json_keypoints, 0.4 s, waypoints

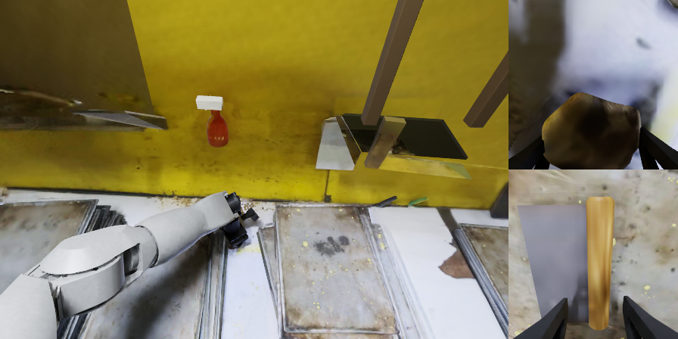R 421 -784 111, 0 0 -100, 99 16 0, 44. L 651 156 13, 2 1 -100, -84 -55 -2, 68. Base. Camera 157 60 858, 71 1 -70, -1 -100 -2
{"right": {"points": [420.9, -784.3, 231.3, 389.5, -788.9, 111.1, 453.0, -778.7, 111.4]}, "left": {"points": [648.8, 155.1, 132.9, 613.8, 131.8, 12.1, 688.0, 180.0, 13.7]}, "base": [0.0, 0.0, 0.000]}

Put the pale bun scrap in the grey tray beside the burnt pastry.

{"right": {"points": [420.9, -785.2, 231.2, 388.6, -790.0, 111.0, 454.1, -779.5, 111.3]}, "left": {"points": [638.7, 135.2, 162.9, 606.1, 113.4, 42.1, 675.4, 158.5, 43.6]}}
